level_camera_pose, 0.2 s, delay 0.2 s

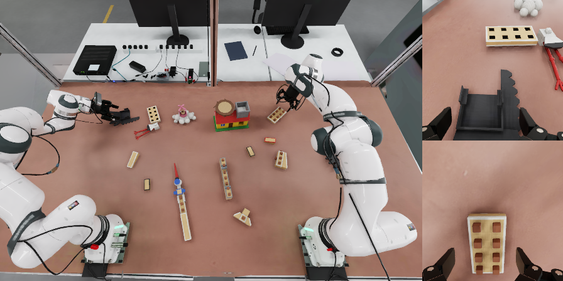R 460 981 725, -18 97 -17, 69 0 -73, 83. L -615 993 695, 69 70 19, 29 -3 -96, 88. Camera 1046, -1 90 44, 100 1 0
R615745431482597483569500427083 L346748424569570519529497404088

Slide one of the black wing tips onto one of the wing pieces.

R615745431482597483569500427084 L346749426568570520528500404089
